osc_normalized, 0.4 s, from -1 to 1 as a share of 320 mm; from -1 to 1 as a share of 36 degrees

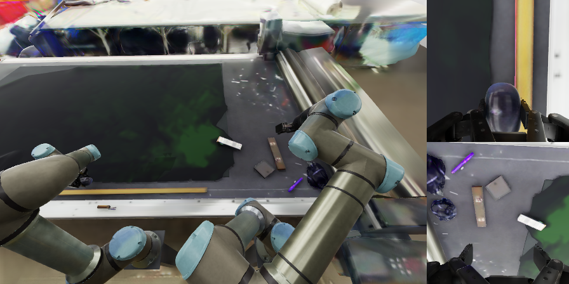R 374 -356 423, 48 2 -88, -2 100 1, 88. L 338 723 57, 0 0 -100, -100 2 0, 49. Camera -109 -38 974, 62 1 -78, -1 -100 -2

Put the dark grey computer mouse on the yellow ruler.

[0.000, 0.000, 0.000, 0.000, 0.000, 0.000, -1.00, -0.328, 0.020, -0.030, 0.001, 0.002, 0.014, 0.79]
